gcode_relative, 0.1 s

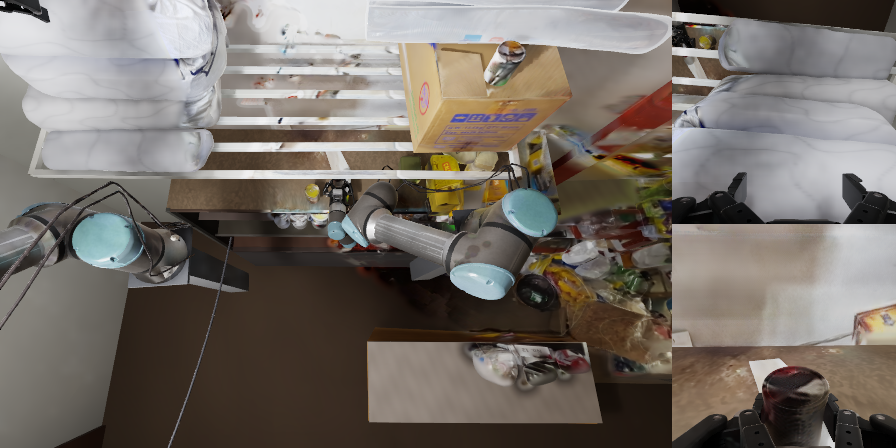R 434 -74 67, 94 -10 -31, -11 -99 0, 53. L 374 522 991, 49 0 -87, -1 100 -1, 88. Camera -190 -20 1434, 28 -2 -96, -7 -100 0

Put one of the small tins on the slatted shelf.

T1 G91 G1 X-25.2 Y10.1 Z2.0 A0.2 B-0.1 C3.1 S12.5
